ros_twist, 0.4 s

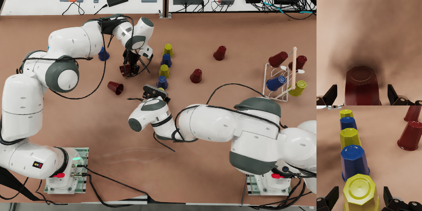R 377 29 45, 70 -32 -64, -41 -91 0, 79. L 538 230 24, -22 40 -89, -88 -48 0, 88. Camera -52 24 1048, 33 2 -94, 0 -100 -2

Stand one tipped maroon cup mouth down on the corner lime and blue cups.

right_twist: {linear: {x: -0.052, y: 0.023, z: 0.064}, angular: {x: 0.00, y: 0.00, z: 0.00}}
right_gripper: {position: 0.088}
left_twist: {linear: {x: 0.000, y: -0.001, z: 0.001}, angular: {x: 0.00, y: 0.00, z: 0.00}}
left_gripper: {position: 0.045}
